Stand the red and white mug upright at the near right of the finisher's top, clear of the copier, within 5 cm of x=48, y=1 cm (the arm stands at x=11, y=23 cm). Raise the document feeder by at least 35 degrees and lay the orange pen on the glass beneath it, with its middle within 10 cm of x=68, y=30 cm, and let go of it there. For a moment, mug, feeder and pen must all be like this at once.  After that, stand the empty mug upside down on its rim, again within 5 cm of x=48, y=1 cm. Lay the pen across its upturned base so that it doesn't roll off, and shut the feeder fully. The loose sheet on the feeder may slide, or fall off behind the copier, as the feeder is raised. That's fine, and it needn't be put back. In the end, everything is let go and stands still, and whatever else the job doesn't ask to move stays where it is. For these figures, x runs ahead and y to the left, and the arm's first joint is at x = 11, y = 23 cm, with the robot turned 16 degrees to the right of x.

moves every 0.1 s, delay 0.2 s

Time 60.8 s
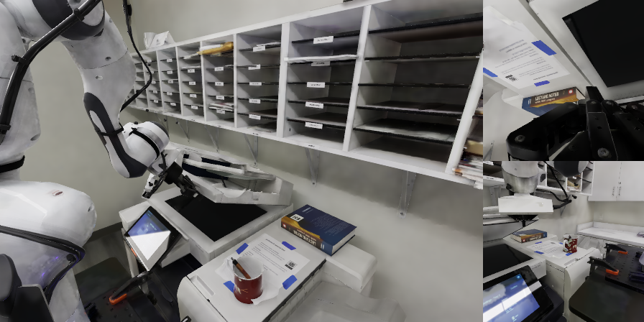C520 R462604446563576514477501597000e420472354

R534445529502500493500
R539438533502500493500
R536446531502500493500
R541439535502500494500
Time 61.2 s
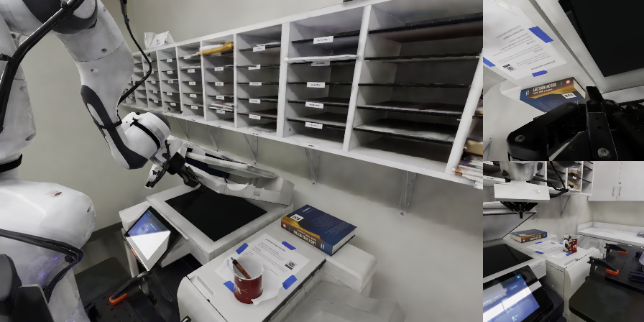C520 R465597448563576514477501597000e420470350

R538448532501500494500
R540447534501500494500
R541447535501499494500
R542447537501499494500
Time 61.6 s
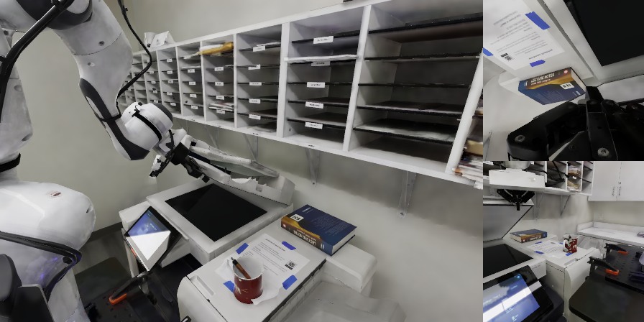C520 R468589452564576514477501597000e420470347

R544447538501499494500
R541452536501500495500
R538458533501500495500
R533466528501500495500
